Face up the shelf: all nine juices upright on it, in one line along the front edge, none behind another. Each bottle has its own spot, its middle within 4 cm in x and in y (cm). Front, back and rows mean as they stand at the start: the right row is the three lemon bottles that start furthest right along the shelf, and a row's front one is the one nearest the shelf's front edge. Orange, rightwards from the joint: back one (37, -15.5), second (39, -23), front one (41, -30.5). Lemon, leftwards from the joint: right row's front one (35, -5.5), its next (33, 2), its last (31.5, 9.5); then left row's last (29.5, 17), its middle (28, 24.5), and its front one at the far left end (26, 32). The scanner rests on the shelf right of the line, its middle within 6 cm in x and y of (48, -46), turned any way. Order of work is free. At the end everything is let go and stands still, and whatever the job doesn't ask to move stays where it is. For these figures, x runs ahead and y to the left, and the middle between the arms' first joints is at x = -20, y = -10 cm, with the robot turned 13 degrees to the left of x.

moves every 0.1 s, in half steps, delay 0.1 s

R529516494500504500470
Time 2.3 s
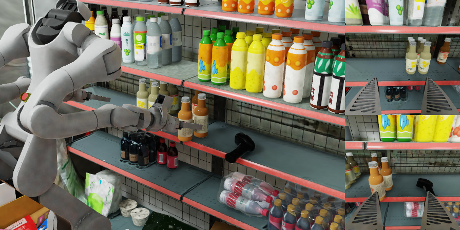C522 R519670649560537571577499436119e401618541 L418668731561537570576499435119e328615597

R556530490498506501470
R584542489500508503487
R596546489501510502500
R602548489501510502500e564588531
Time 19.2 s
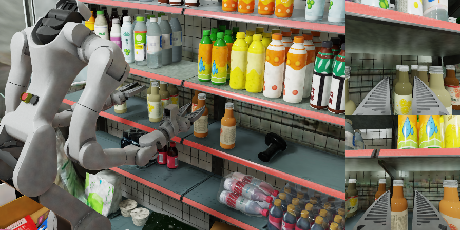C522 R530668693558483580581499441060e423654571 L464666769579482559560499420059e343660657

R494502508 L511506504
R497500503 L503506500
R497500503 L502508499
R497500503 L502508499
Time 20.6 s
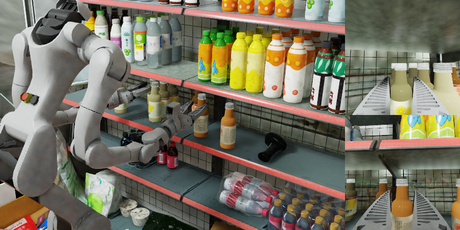C522 R534669702558483580581500441060e427657578 L475667775583483553554501416059e349661668

R522500531 L530492524
R519502526e523510512 L525492518
R516502520e522508508 L521496516
R512502511 L513496510
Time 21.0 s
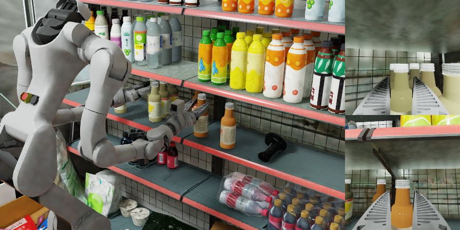C522 R538668708558482580581500441060e431659582 L481667779584483552553500415059e354661673

R505502503498500501477 L504494505499500498477
R503504500498500501477 L501496502499500498477
R502504499500500500490 L501498502499500498491
R499504498
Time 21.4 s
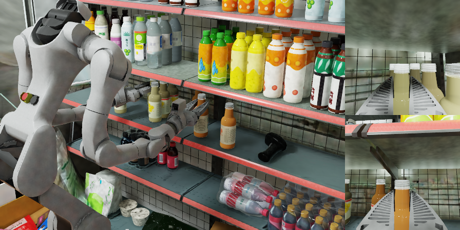C522 R539668710558483580581499441040e433660583 L482667780584483552553500415041e355661675

hold
hold
R502488499 L498484501500500500506
R502472499 L498472501
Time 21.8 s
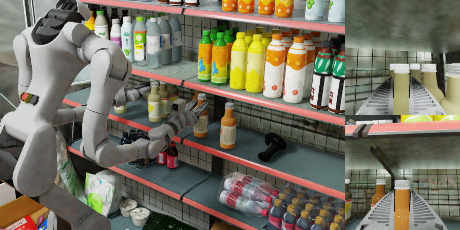C522 R539668710558483580581499441040e433660583 L482667780584483552553500415041e355661675

R499474498 L497476500
R496486498 L494492502
R494494499 L495498504
R496494501 L495498504
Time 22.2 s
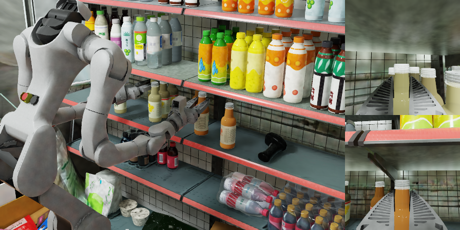C522 R539665709558483580581499441040e432660582 L483664779584483552552500415041e355661674

R497494500 L495498504
R497494500 L495498504
R497494500 L497498503
R499494498 L497498500
R499496498 L497498500
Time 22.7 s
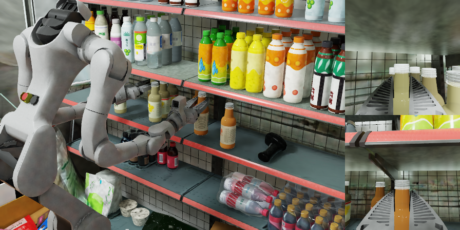C522 R539665709558483580581500441040e432660582 L482664780584484552553500415041e355661674

hold
L500496500
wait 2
R515500483500502500500 L471498487500496500500
R529500463500506500500 L444498476500490500500
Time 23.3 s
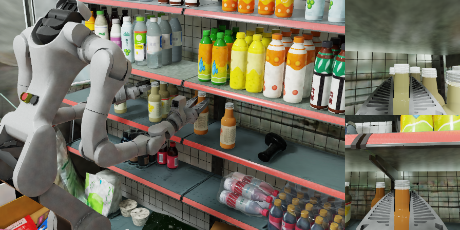C522 R539665709558483580581500441040e432660581 L481663779583483552553500415041e354661673

R545500445500508500500 L422506471500484500500
R549500440500508500500 L411510467500480500500
R543504445500508500500 L412510471498478501500
R535508454500508500500 L419512476498478501500
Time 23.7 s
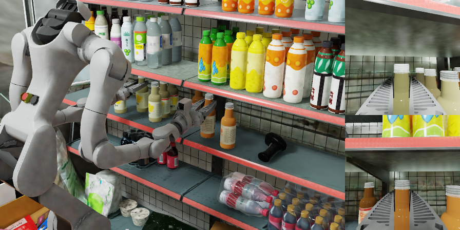C522 R547665699562483577578500437040e432660579 L465663775576482562563500423041e346661660

R528508464 L436514485498482501500
R523510471 L453514489498488501500
R513514484 L477516493
R508518494 L493518495
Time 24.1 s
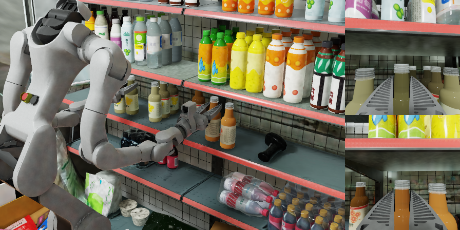C522 R552666693564483575576501435040e433660577 L453664773569483571572499430041e342659650

R506512498 L500516497
R506500498 L503506497
R506500498 L504502499
R507500499 L504500499
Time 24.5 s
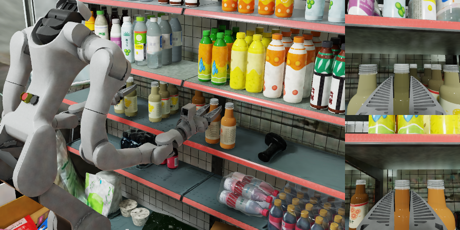C522 R552668692564483575576500435040e434660577 L452667772568483571572499431041e342659650

R507500499 L504500499
R506500498 L504500499
R506500498
R504500499
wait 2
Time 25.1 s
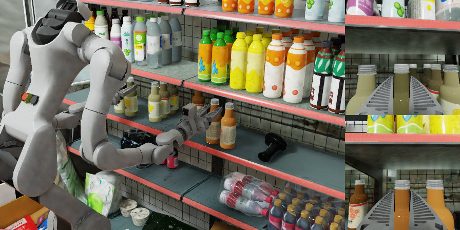C522 R552668692564483575576500435040e434660577 L452666772568483571572499430041e342659650

hold
R500500500500502500522 L499502498500500500521
R499500498500502500522 L499502498500500500521
R481502480497500500513 L486502486500500500512
R463504461 L474504472
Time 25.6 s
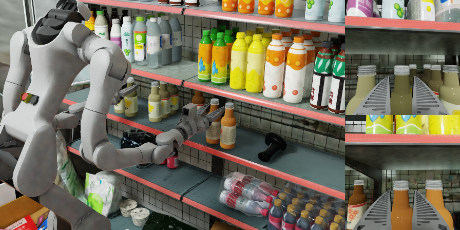C522 R552667691564482574576501435059e433659576 L452666772568482571572500430059e342659649

R448512452 L464506459
R443512456 L462506453
R437510487498496501500 L471506454
R432510514 L483506457
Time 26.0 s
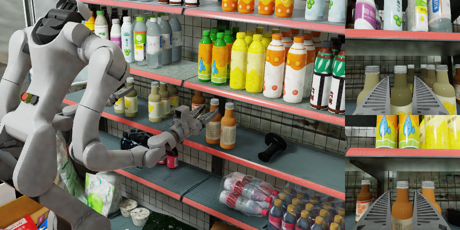C522 R543667684564483575576500435060e427656570 L446666764569482571572500430060e338656643

R432508550500496500500 L508506452
R435508576501494502500 L525506451
R455504593 L542504450
R473500602500496500500 L554504449498502501500
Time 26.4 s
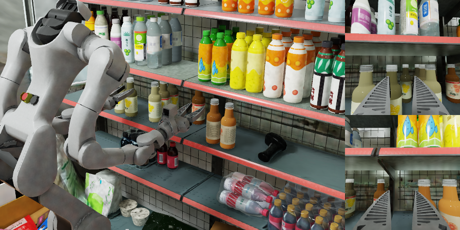C522 R530668695561483578579500438060e423655573 L449666755569482570572500430060e338654637

R488500608500496500500e531522554 L560502454
R497500611500496500500e542522558 L564506461499502498500
R500500608500494500500 L563508469e522512511
R503498606 L558502476500502500500e517512517
